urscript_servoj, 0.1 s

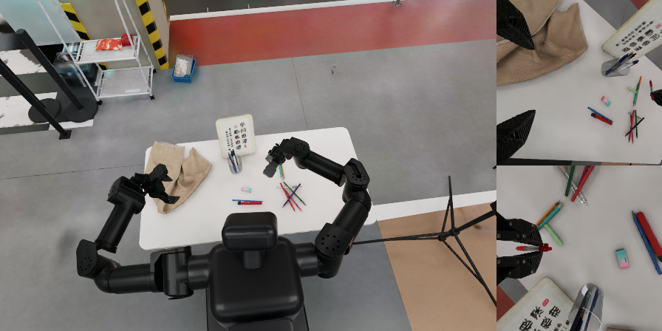R joints -77 -42 88 -86 24 -5 59, 570 -155 122, 31 14 -94, 55 78 30, 9. L joints -18 71 -18 -109 25 37 -61, 445 312 169, 22 -53 -82, -93 -38 0, 95. Camera -156 10 1437, 48 -3 -88, -11 -99 -2
servoj([-1.3416, -0.7413, 1.5440, -1.5087, 0.4204, -0.0817, 1.0241]) # right
rq_move(230) # right
servoj([-0.3207, 1.2346, -0.3145, -1.8998, 0.4331, 0.6464, -1.0579]) # left
rq_move(0) # left

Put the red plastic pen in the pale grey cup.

servoj([-1.3185, -0.7415, 1.4550, -1.5434, 0.2594, 0.0565, 1.0572]) # right
rq_move(255) # right
